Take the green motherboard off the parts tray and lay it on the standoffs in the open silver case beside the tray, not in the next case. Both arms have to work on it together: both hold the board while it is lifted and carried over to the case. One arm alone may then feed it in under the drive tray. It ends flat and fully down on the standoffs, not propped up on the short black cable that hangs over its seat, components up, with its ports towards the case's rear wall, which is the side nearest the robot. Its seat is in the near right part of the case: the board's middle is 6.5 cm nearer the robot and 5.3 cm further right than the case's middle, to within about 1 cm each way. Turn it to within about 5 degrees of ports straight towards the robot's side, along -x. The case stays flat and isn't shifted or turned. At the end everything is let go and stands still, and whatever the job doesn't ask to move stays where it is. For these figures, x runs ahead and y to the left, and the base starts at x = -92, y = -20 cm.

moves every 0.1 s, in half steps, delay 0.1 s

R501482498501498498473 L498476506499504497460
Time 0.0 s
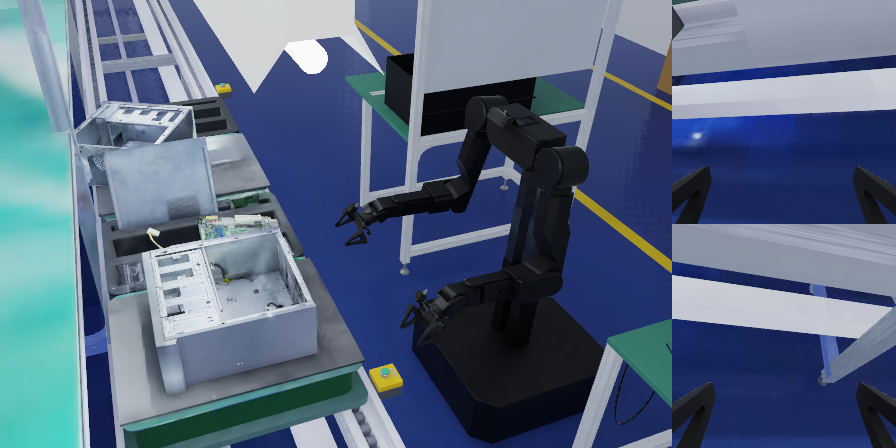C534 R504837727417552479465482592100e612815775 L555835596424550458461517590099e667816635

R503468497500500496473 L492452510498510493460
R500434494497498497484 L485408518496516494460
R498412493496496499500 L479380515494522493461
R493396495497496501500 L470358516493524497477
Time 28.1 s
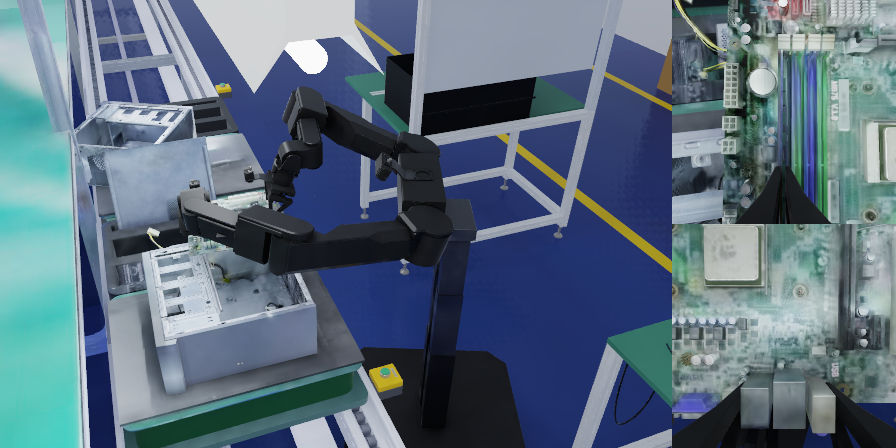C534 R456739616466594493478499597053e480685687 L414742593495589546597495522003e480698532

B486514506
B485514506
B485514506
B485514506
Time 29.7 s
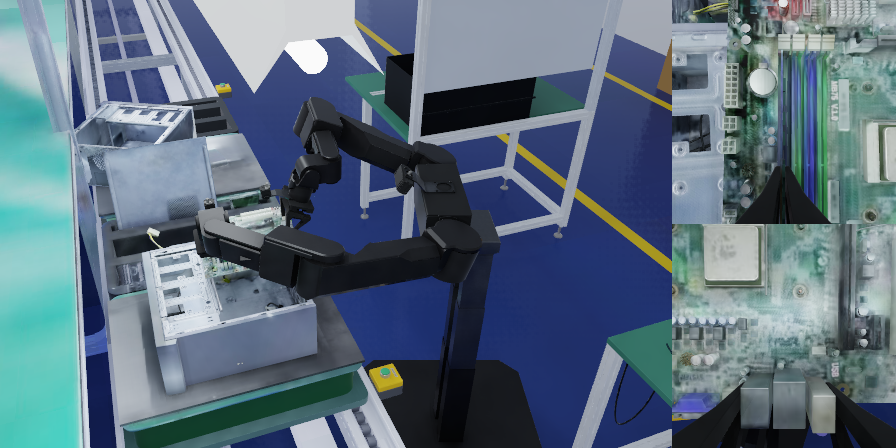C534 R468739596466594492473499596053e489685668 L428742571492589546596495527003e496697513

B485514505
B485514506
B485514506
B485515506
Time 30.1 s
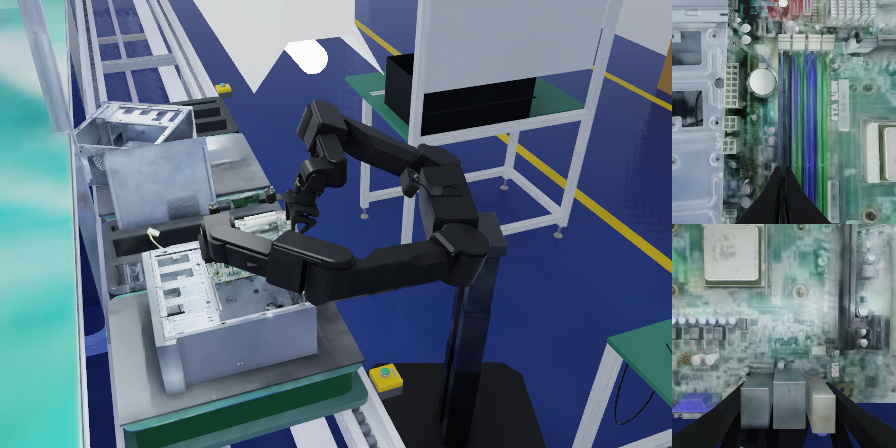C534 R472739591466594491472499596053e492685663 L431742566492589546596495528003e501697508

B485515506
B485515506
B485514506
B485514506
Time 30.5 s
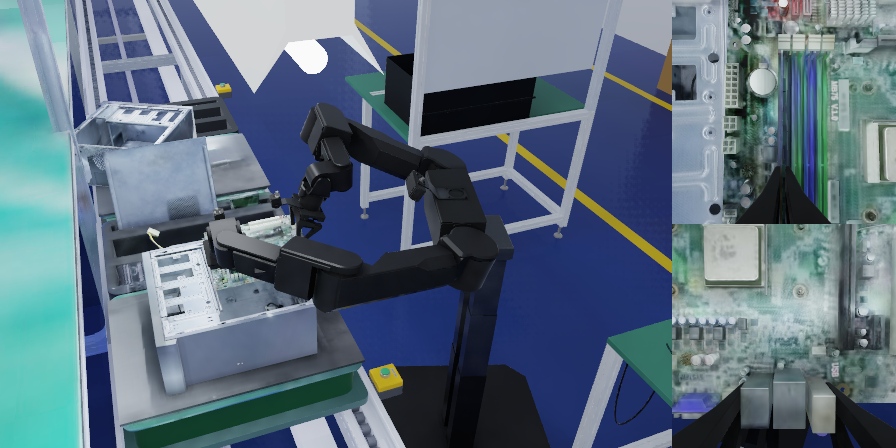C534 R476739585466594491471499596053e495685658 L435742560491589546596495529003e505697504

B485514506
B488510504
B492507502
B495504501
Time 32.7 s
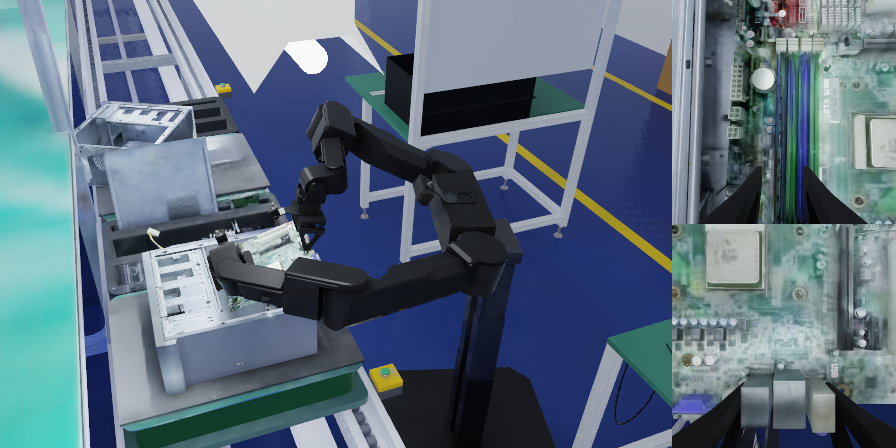C534 R480739580485599496471499596053e500681651 L443749553505584554592476530029e508704499

R506504500 L503480482498500500500
R506504500 L507458470508498508506
L512440457513496515506
L525432443519492523510
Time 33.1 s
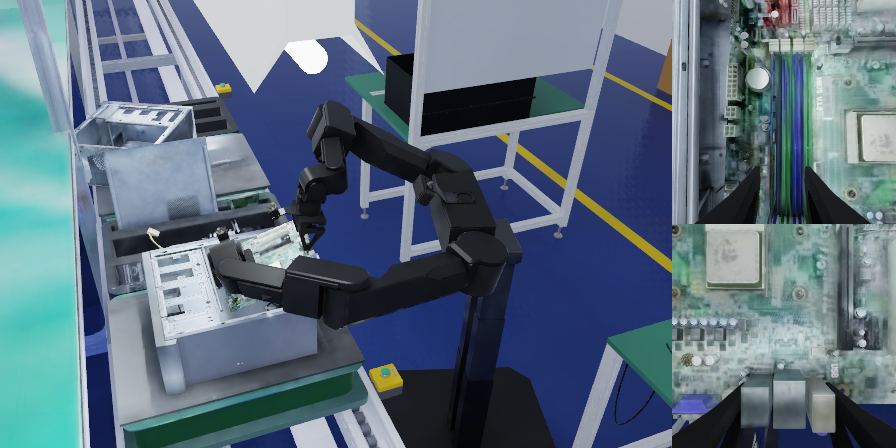C534 R480739581485599497471499596053e500681651 L444746552504584554593477528032e510703497

L530436443523492527507
L544440450525496527512
L542446458521496527509
L533462471513498517505
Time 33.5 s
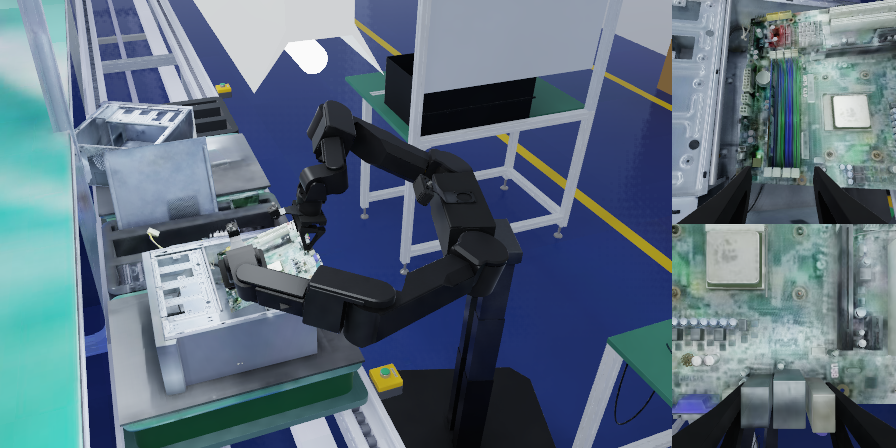C534 R480739581485599497470499596053e500681651 L448735543487574566595489530045e521701484

L527466475513498515508
L523468479513498517508
L525468471513498517505
L519474471511496513500
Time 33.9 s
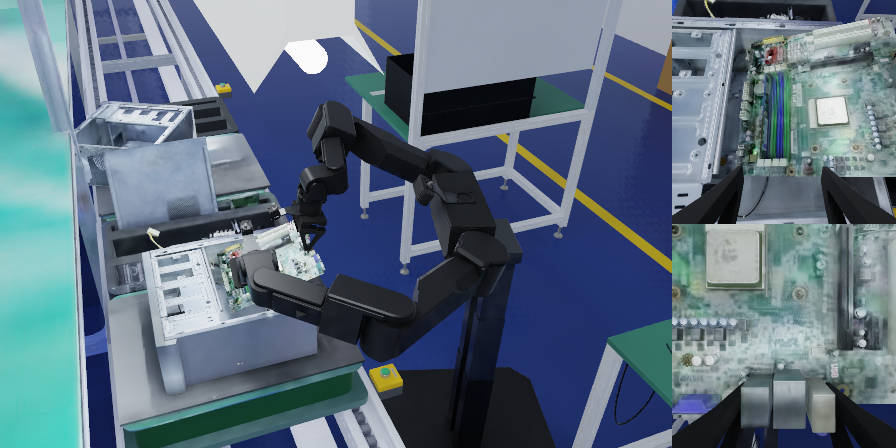C534 R480739581485599497470499595053e500681651 L453729540479566572595497531054e529702476

L515482481506498508500
L513486485504498506505
L513484485506498508505
L513484481506498508500
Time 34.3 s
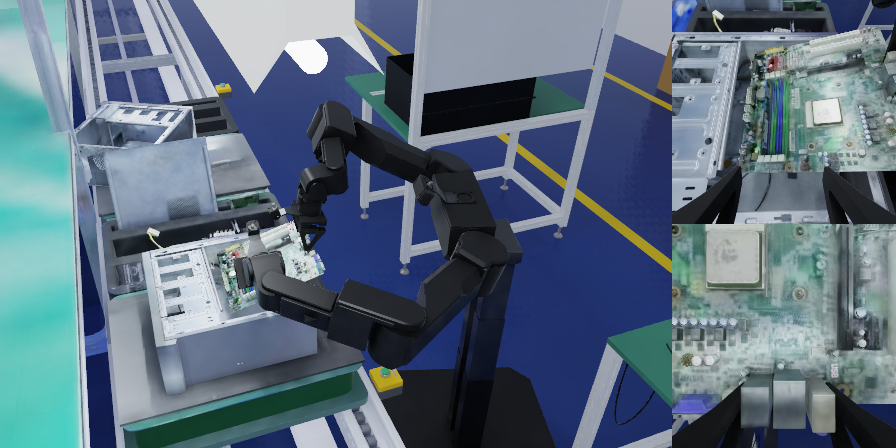C534 R480739581485599497470499595053e500681651 L455726538475561575595500531057e534703472

L513484479506496506500
L511486480506496508500
L513486483506498508500
L509492484
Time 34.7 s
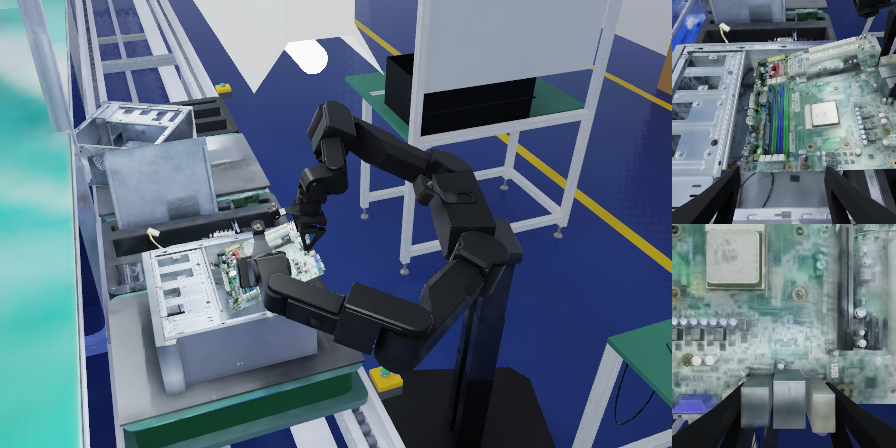C534 R480739581485599497470499595053e500681651 L456724536472558577595504532059e536704470

L505496488
L504498490
L504498490
L504498490
L504498490
L502498492
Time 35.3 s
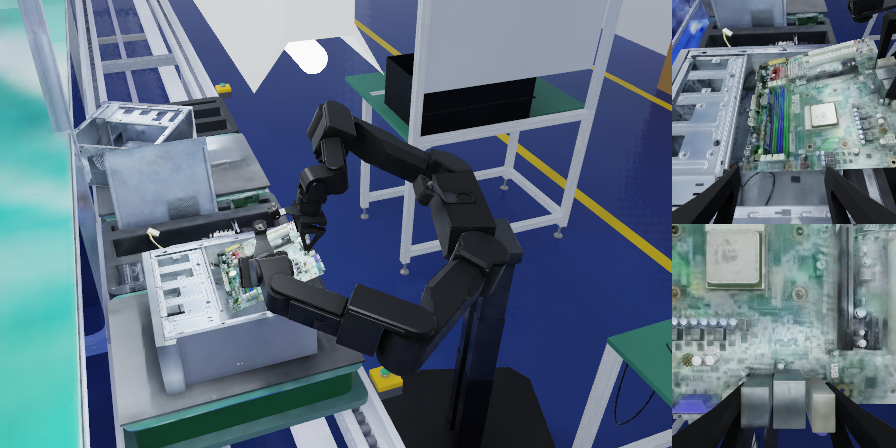C534 R480739581485599497470499595053e500681651 L457723535471556577594505533059e538705469

L502498494
hold
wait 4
R488504501500500496490
R478510503500500492490
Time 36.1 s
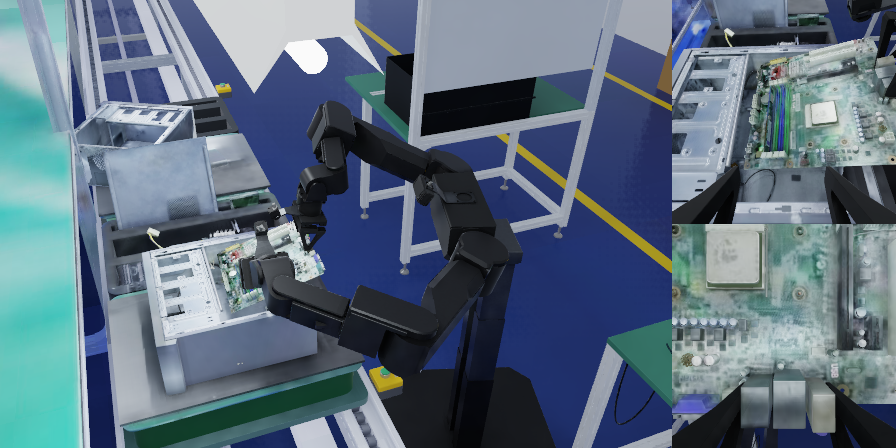C534 R481739580485599496469499595053e500681651 L457723534470556577594505533059e539705469

R458522506503502484490
R440528507505504480490
R430528505505508480490
R430524501505510482490
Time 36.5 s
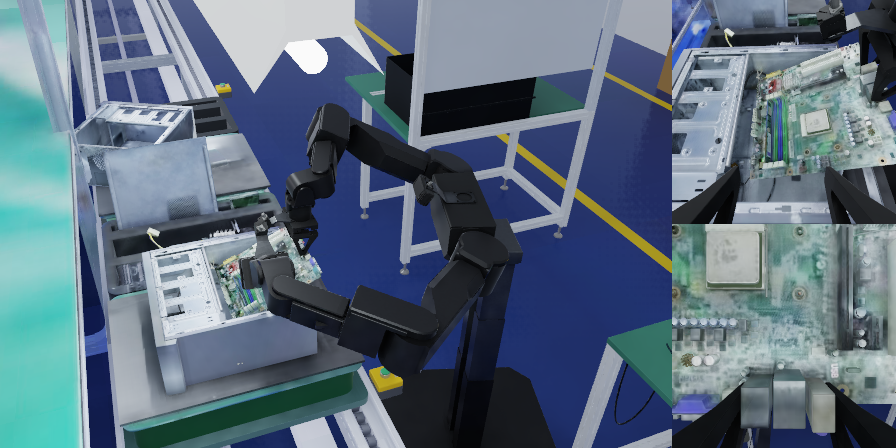C534 R476743581497600498465500594053e499683650 L457723534470556577594505533059e539705469

R436526493505508486490
R446528492504506490490
R462520496504506494490
R472518501502506496490e499500478
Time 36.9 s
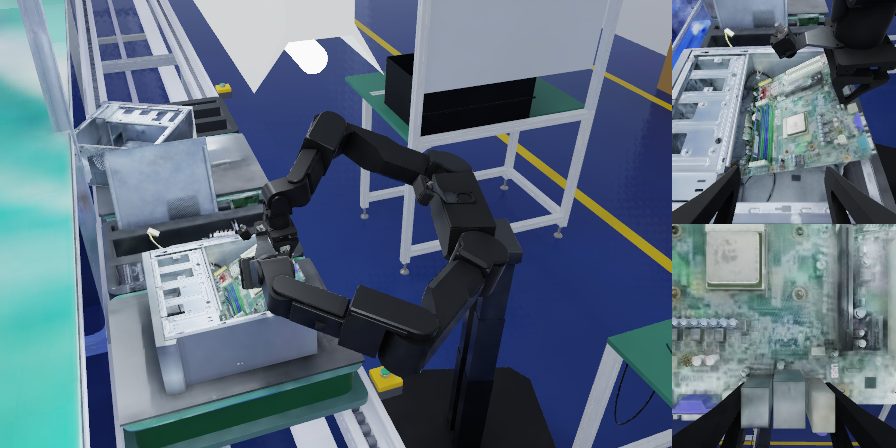C534 R466748579507600501466501594053e497687645 L457723534470556577594505533059e539705469

R476518501e501500484
R480516503504506500490
R478512499
R484510499
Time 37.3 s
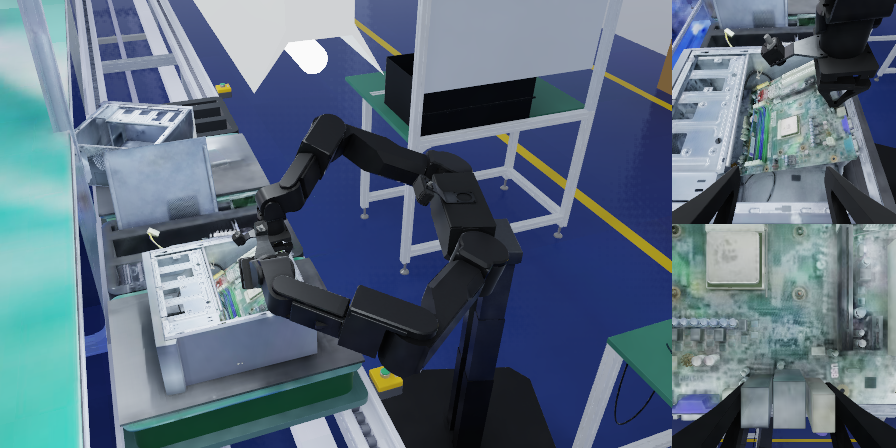C534 R463752579508600501468501595053e496688642 L457723534470556577594505533059e539705469

R486512501
R486512501
R484516501
R484516501
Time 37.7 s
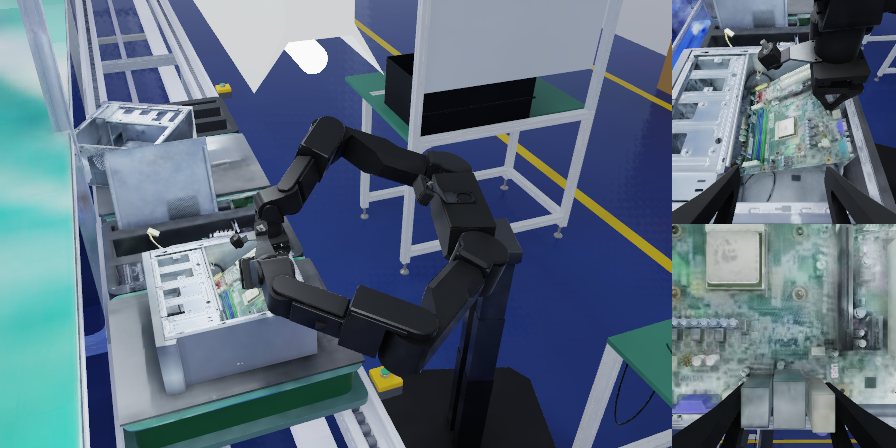C534 R462754579508600501468501595053e496689641 L457723534470556577594505533059e539705469

R488510501
R490502502
R492500502
R492500502
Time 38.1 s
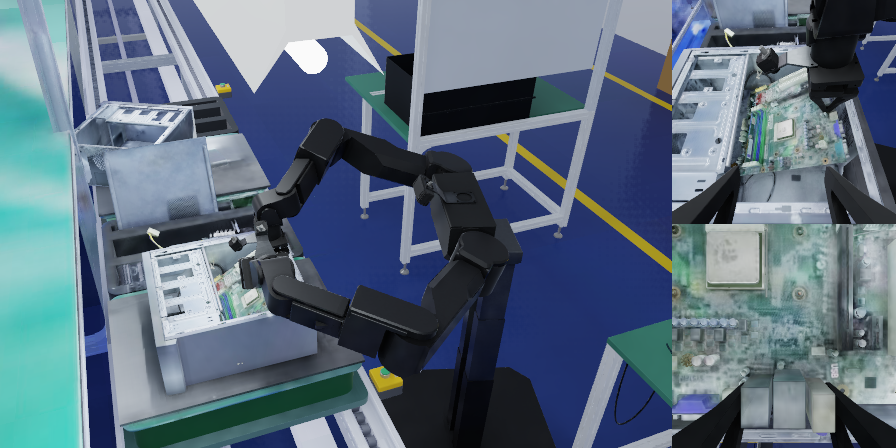C534 R462755578509600502468501595053e495690641 L457723534470556577594505533059e539705469

R492500502
R494500502
R496498502
hold
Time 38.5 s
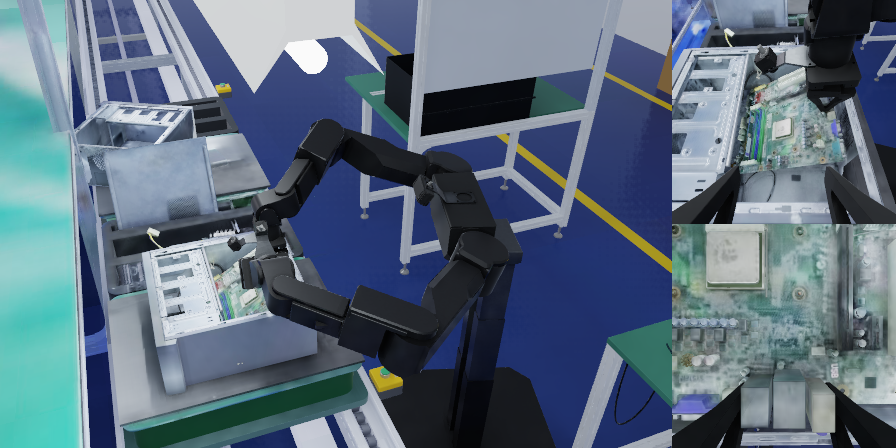C534 R461756579508600502469501595053e495690640 L457723534470556577594505533059e539705469

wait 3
R496504498
R494508498500498502490
R490516498498498504490
R488524497498498504490
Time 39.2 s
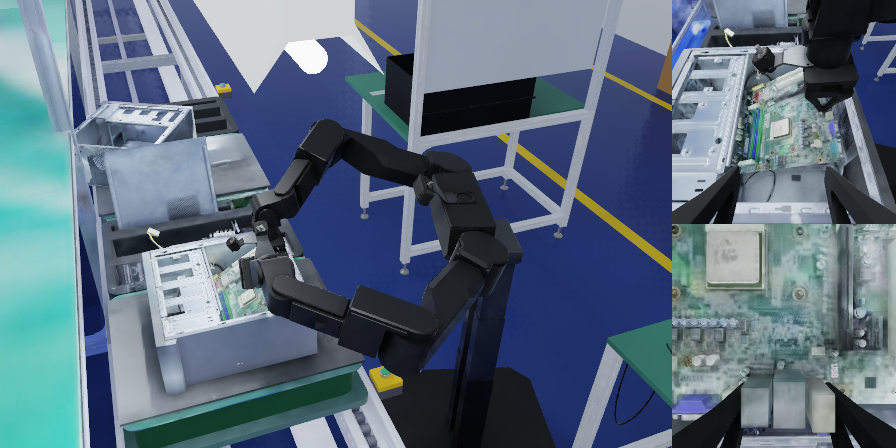C534 R459756578506600502468500595053e495691640 L457723534470556577594505533059e539705469

R488530497496498504490
R488528497496498506490
R490526500496498508490
R492526498496498510490
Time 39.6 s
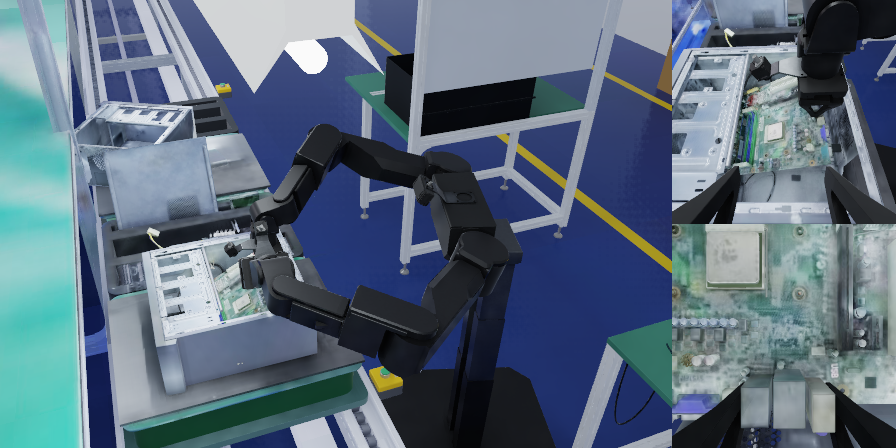C534 R456761577501600500467500594053e494694640 L457723534470556577594505533059e539705469

R496526496494498510490
R498528496494498508490
R496526498494498510490
R492526502494498510490
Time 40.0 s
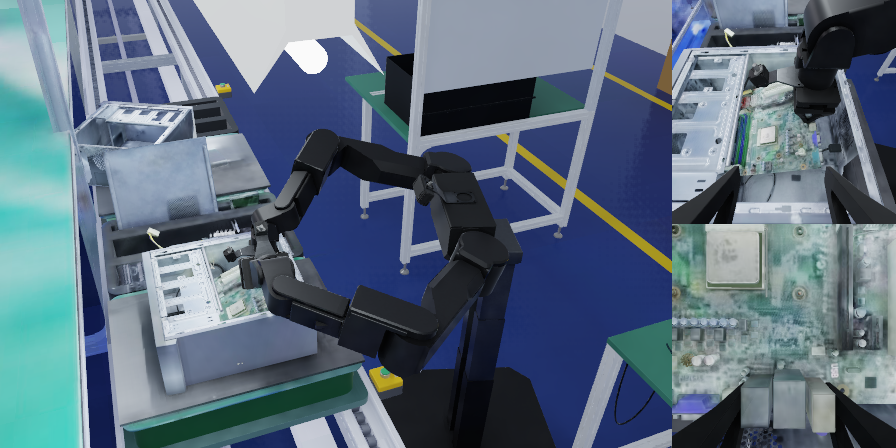C534 R453766576492600498466500594053e492698640 L457723534470556577594505533059e539705469

R492526502494498510490
R492526500494498510490
R492526500494498510490e487540521
R492526500491498512490e487542523
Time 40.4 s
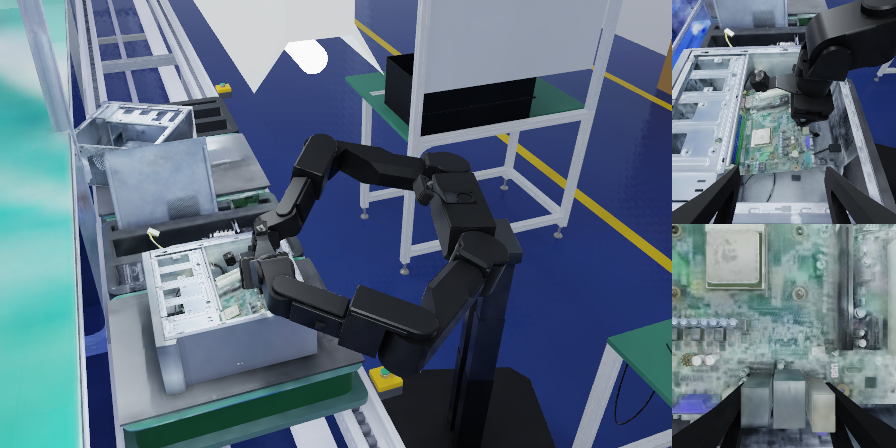C534 R450771576483598495466499594053e491703642 L457723534470556577594505533059e538705469

R492528496490498510490
R494522496494498510490
R494524496494498510490
R496526496494498510490
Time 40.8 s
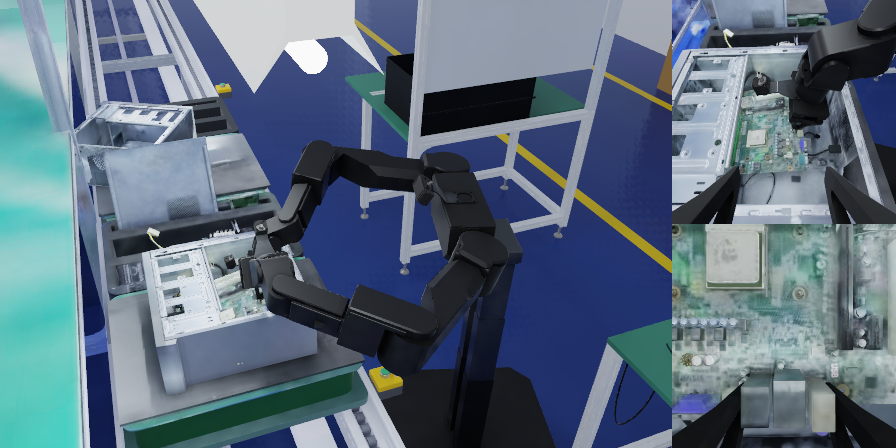C534 R448777576475597492466499594053e489709644 L457723535470556577594505533059e538705469

R500528500494498506490
R502528502496498504490
R504522504
R506522504
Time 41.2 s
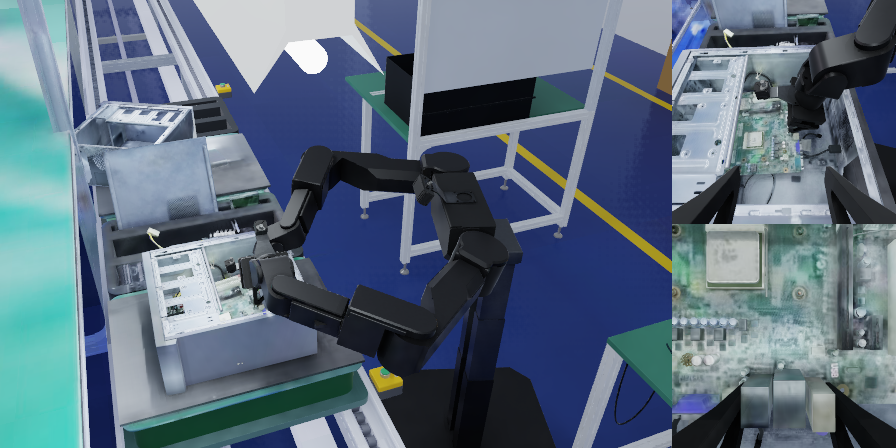C534 R446780575470595489466500594053e488713645 L457723535470556577594505533059e538705469

R508524506
R506526506
R508526506
R508530508
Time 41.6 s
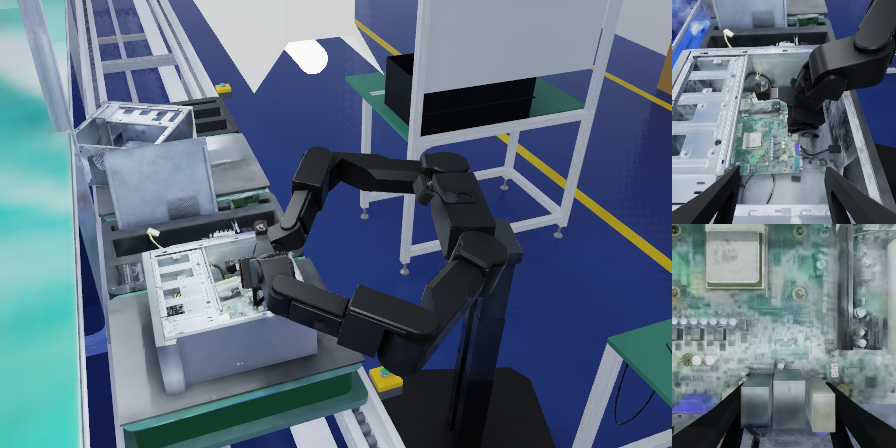C534 R445781575468594489465500594053e488714646 L457723535470556577594505533059e538705469

R510534508
R510532508
R510524508
R510520508
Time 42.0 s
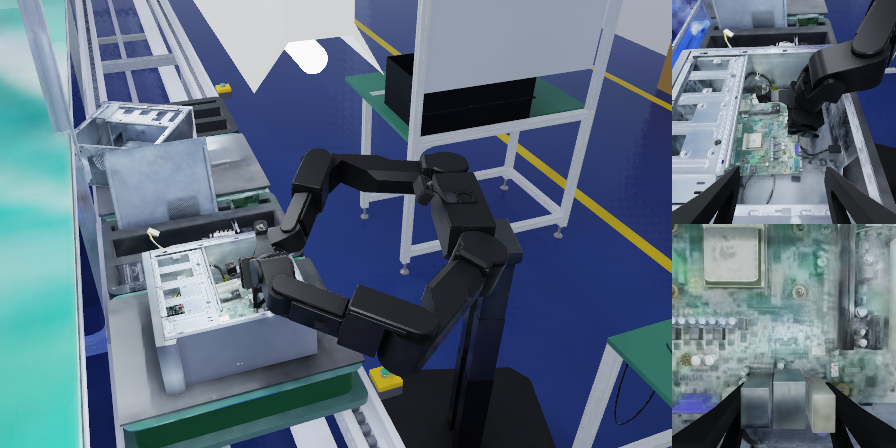C534 R445783575468594488465500594053e488715646 L457723535470556577594505533059e538705469

R508518508e498520510
R510518508
R510520506
R510518506
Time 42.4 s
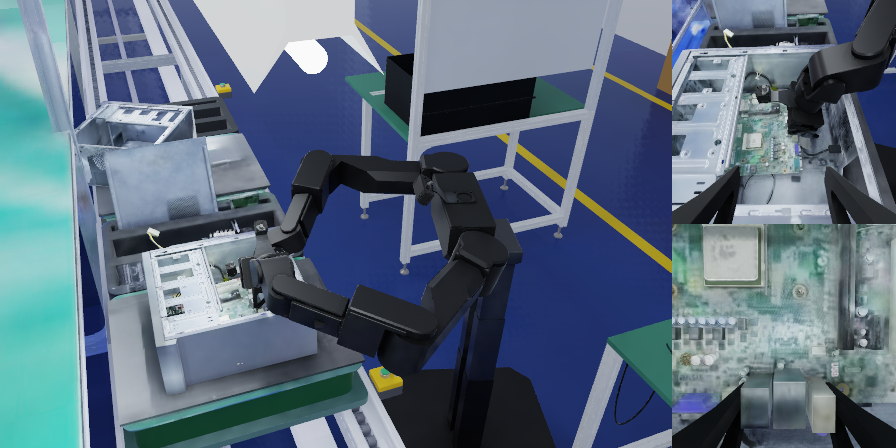C534 R445784575468594489465499594053e488716646 L457723535470556577594505533059e538705469

R510516506
R508514506
R506510506
R504506504
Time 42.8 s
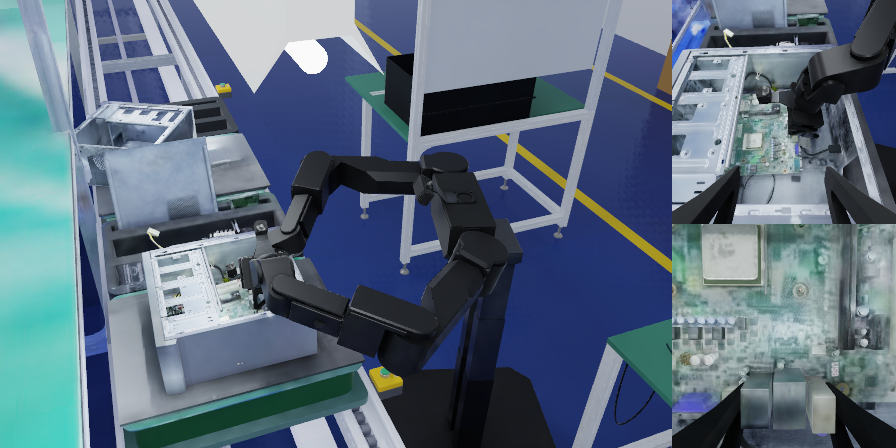C534 R445785575468594488465500594053e488717646 L457723535470556577594505533059e538705469

R502504504
R502502504
hold
hold
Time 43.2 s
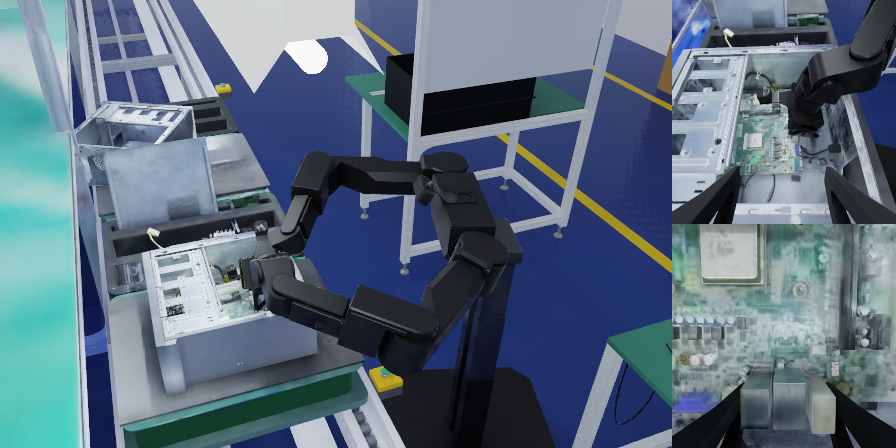C534 R446785576469594488465500594053e488718647 L457723534470556577594505533059e538705469

hold
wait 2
R504502504500502498490
R510504508502502494490
R515506517505502488490
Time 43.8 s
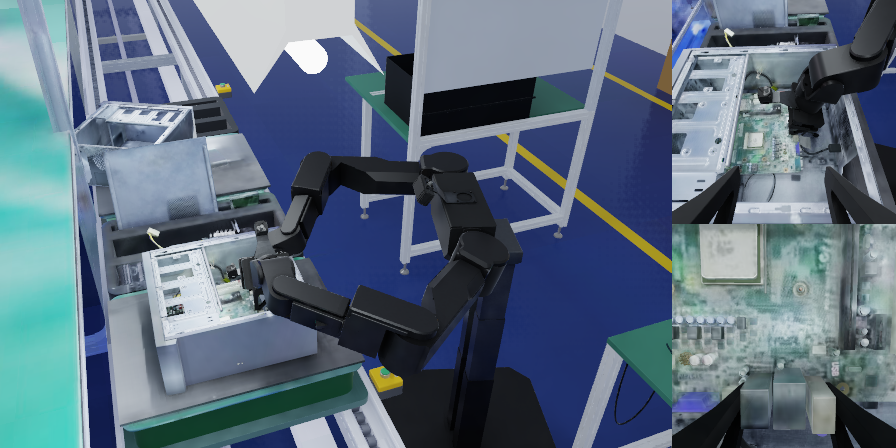C534 R446785576470595488465500594053e488718647 L457723534470556577594505533059e539705469

R521506523505502482490
R527506525509502474490
R531508527511502471490
R529508525513502471490
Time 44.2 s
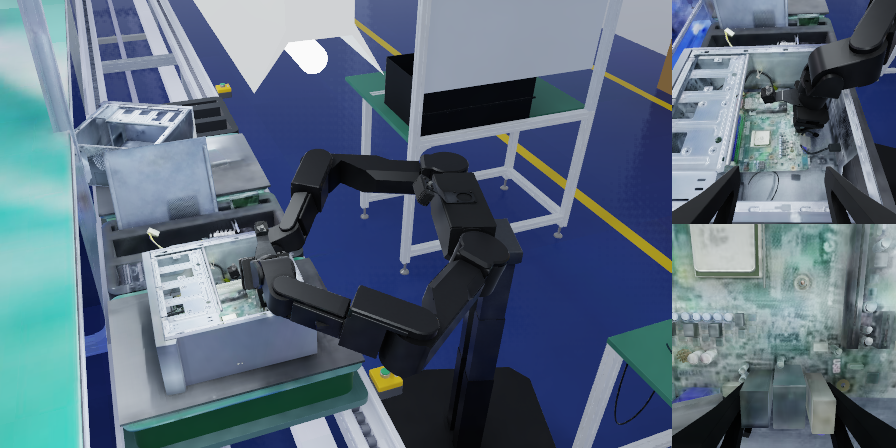C534 R451785578483598492465502594053e488716647 L457723534470556577594505533059e539705469

R531506521513502469490
R529504519513502469490
R529502515513502471490
R527498515513502473490
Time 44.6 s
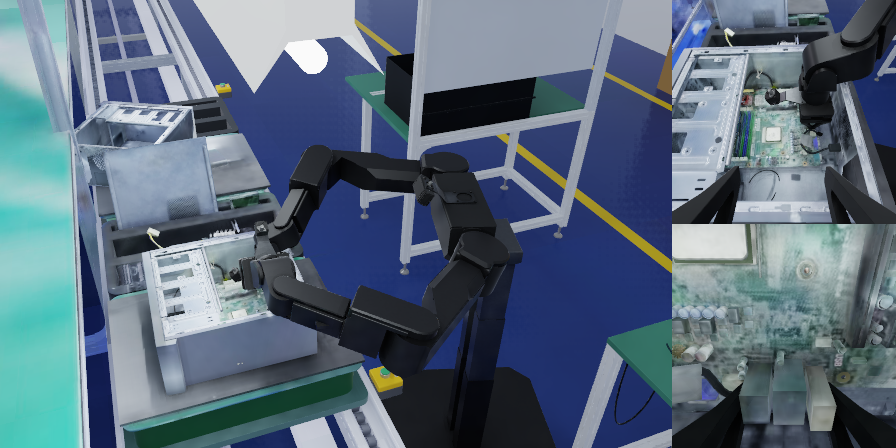C534 R458786584505600500466502594053e488713647 L457723534470556577594505533059e539705469

R527494511513500473490
R524492505511500476490
R522494501509500480490
R520498501507500484490e505480476
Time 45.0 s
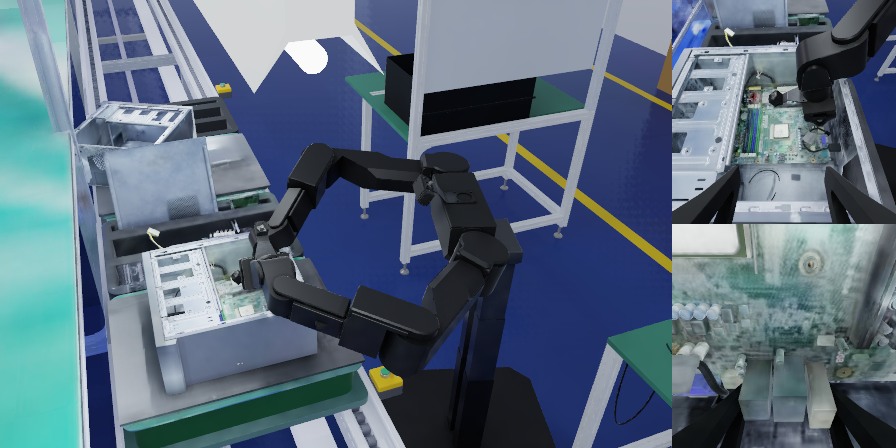C534 R462784587522597507467501594053e489710645 L457723534470556577594505533059e539705469

R516502501507500488490e505482478
R514502503508498490490
R514500501506498490490
R512500499504500492490
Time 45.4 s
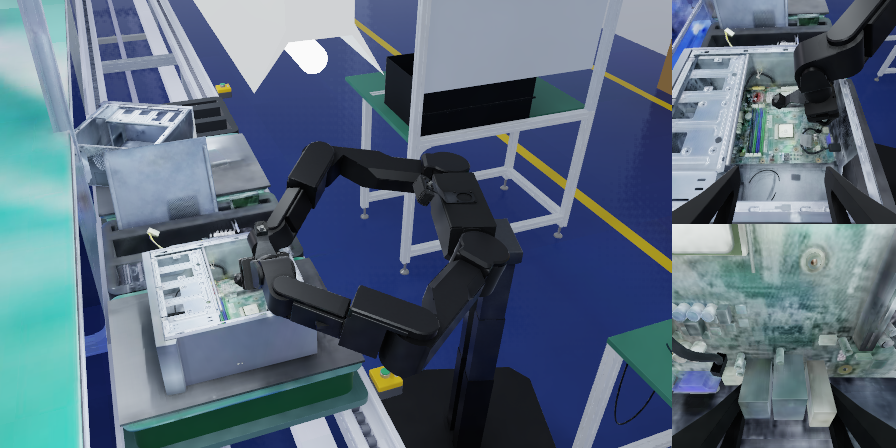C534 R465784588530595509467501594053e489709643 L457723534470556577594505533059e539705469

R514502499504500492490
R516502501504500490490
R512504499504500492490
R508504498
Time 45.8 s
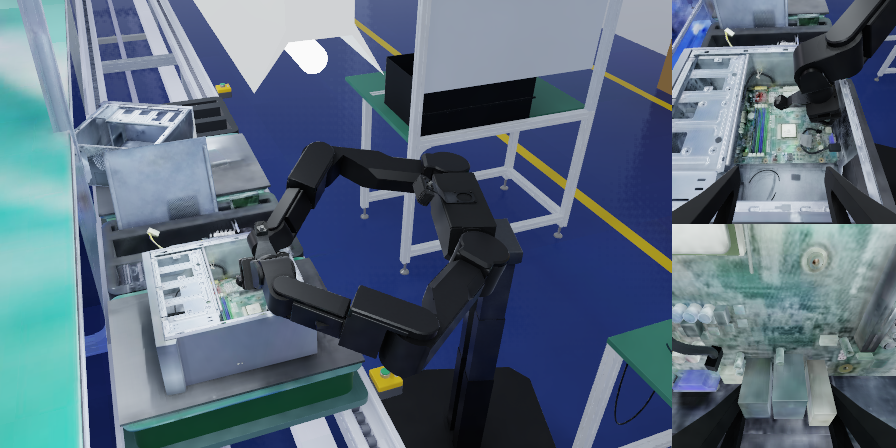C534 R467784588534593511467501594053e489709642 L457723534470556577594505533059e539705469

R506504496
R506504496
R506502496
R506502496
R506502496
R506502496
R506504494
R504506492
R503508488
R501512484502498498490
R499512484
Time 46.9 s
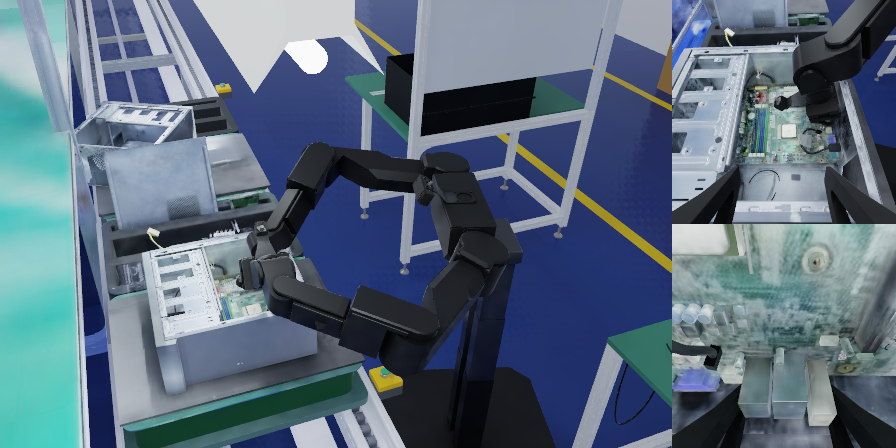C534 R467784588535593512467501594053e489709641 L457723534470556577594505533059e539705469

R497510484
R497506486
R497504486
R497502488
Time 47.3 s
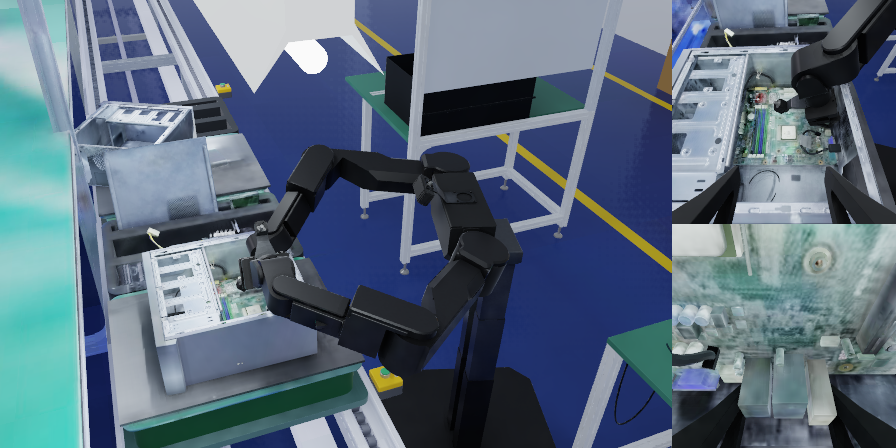C534 R467786588536592512468500595053e489710640 L457723534470556577594505533059e539705469

R497502488
R497500488
R497500488
R498498490
R498498492
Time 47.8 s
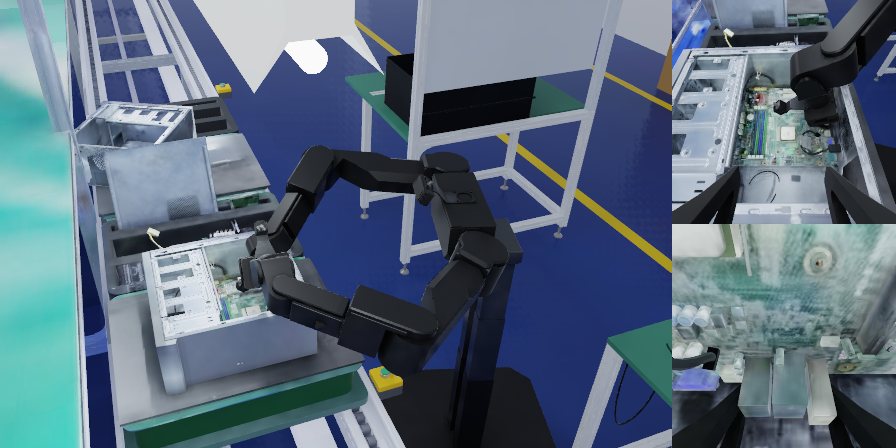C534 R467786587536592513468500595053e489710639 L457723535470556577594505533059e538705469

R500498494
R500498496
hold
hold
R502500498500498500514
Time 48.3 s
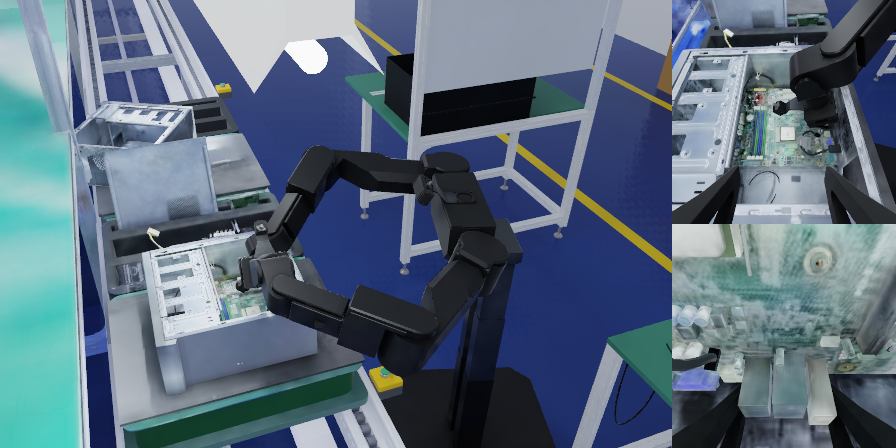C534 R467786587536592513468500595053e489710639 L457723535470556577594505533059e538705469

R502500498500498500513
R502500498500498500512
hold
R500498504
